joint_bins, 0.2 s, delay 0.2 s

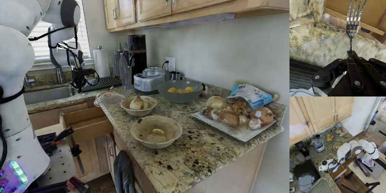R joints 46 51 23 -88 -20 142 -31, 297 669 51, -3 15 -99, -97 -26 -1, 6. Camera 121 -493 402, 50 78 -36, 83 -55 -4

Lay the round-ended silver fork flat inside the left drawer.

138 111 114 101 132 144 171 0
